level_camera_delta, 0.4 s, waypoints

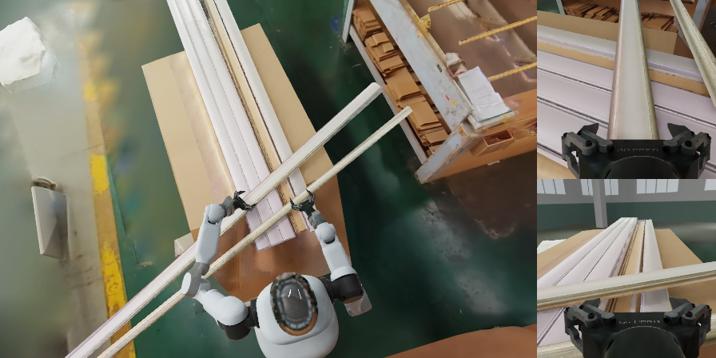R 67 1608 577, -43 31 85, 89 0 45, 102. L -200 1651 572, 55 64 53, 69 1 -73, 102. Camera 1750, -6 92 38, 100 6 0

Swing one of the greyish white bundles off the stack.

L499548498499500500500
